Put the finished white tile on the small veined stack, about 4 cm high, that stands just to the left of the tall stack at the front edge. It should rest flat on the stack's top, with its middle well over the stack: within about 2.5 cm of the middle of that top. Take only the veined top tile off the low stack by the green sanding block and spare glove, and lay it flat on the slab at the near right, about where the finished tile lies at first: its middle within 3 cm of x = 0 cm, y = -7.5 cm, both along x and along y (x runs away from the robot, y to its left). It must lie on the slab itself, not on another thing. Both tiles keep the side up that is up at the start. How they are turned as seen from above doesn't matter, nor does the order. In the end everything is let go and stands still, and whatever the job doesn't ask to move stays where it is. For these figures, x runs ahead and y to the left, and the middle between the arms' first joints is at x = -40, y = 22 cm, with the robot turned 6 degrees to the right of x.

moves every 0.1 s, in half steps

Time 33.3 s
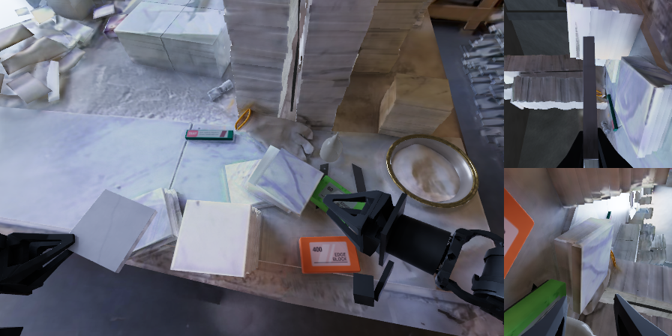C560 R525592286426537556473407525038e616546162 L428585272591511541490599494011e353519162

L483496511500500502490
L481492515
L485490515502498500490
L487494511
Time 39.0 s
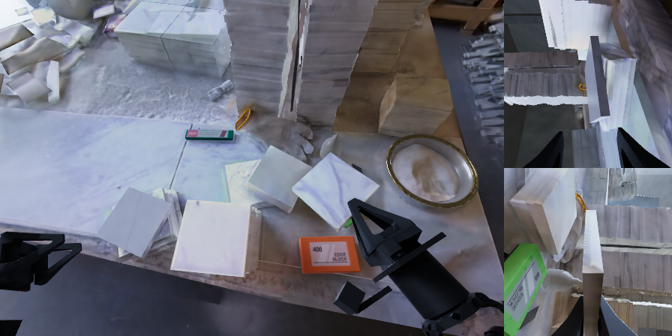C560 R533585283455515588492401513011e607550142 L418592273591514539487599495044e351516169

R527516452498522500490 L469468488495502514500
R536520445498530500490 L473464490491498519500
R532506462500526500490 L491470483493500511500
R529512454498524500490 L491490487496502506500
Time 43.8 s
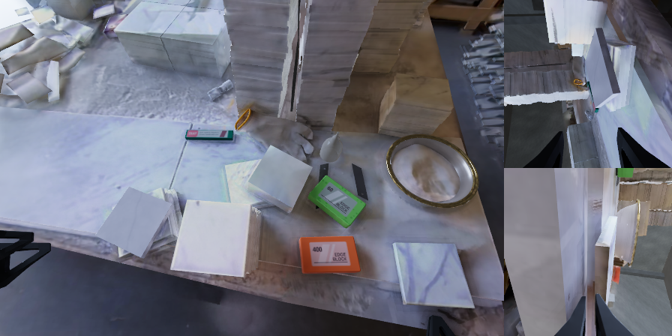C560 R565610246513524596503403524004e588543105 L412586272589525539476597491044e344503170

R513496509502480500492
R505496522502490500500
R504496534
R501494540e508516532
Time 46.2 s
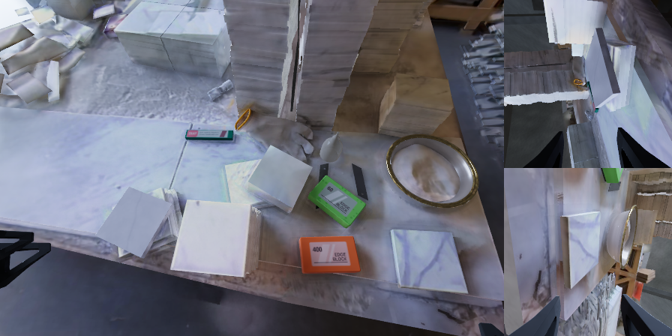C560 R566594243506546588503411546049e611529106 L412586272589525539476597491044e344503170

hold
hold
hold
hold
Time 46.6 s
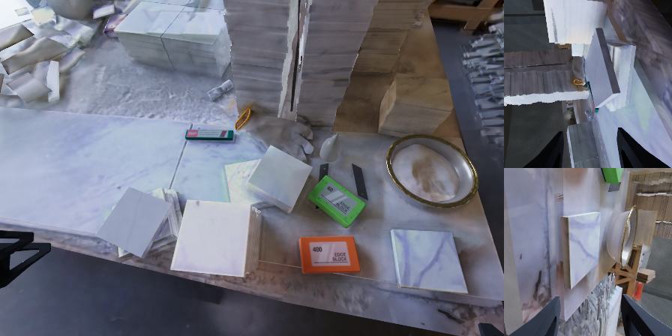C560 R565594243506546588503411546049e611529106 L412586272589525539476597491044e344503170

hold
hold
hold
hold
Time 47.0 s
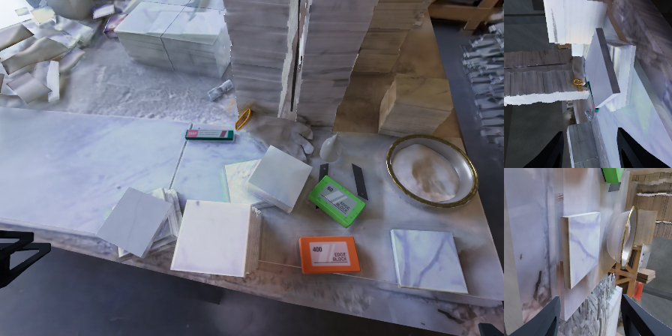C560 R565594243506546588503411546049e611529106 L412586272589525539476597491044e344503170

done
